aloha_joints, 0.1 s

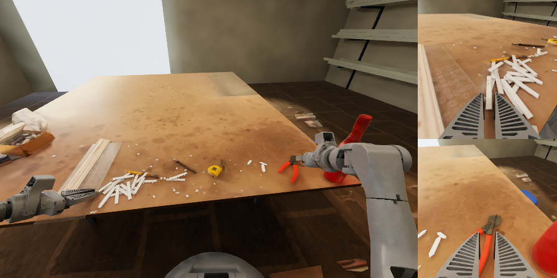R joints -64 -14 17 -120 11 -79 5, 485 -406 95, 76 -10 -64, -13 -99 0, 31. L joints 85 54 -19 -65 -29 5 -60, 359 517 20, 71 -44 -56, -50 -86 4, 21. Base. Camera -113 26 598, 84 0 -55, 0 -100 0
[1.480, 0.936, -0.330, -1.140, -0.502, 0.089, -1.056, 0.18, -1.115, -0.246, 0.290, -2.099, 0.191, -1.382, 0.085, 0.26, 0.000, 0.000, 0.000]

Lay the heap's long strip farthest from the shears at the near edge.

[1.480, 0.933, -0.329, -1.137, -0.501, 0.084, -1.055, 0.13, -1.115, -0.246, 0.290, -2.099, 0.191, -1.382, 0.085, 0.27, 0.000, 0.000, 0.000]
